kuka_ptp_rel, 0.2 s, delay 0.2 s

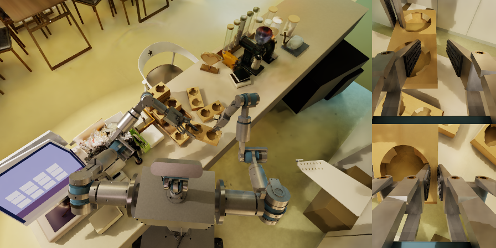R joints 154 -91 -94 -76 21 134 -54, 479 -186 204, 6 20 -98, 95 -31 0, 10. L joints -133 -96 127 -82 -69 88 53, 429 -63 233, -24 -76 -60, -95 31 -1, 40. Camera -162 -34 1406, 48 2 -87, 7 -100 2

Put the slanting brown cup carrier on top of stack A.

R: GRIP(7.5)
L: PTP_REL {A1 0.23, A2 0.64, A3 1.01, A4 0.08, A5 -0.48, A6 -1.09, A7 0.32}
L: GRIP(40.3)
